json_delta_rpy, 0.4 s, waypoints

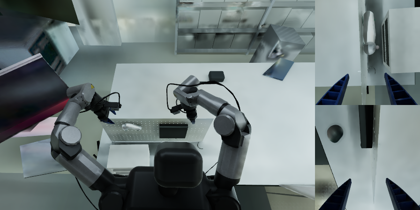R 420 -163 404, 1 -24 -97, 100 1 0, 60. L 416 320 400, 0 -35 -94, -100 -1 0, 61. Camera -103 23 1306, 56 3 -83, 2 -100 -2

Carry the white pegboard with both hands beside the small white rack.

{"done": true}
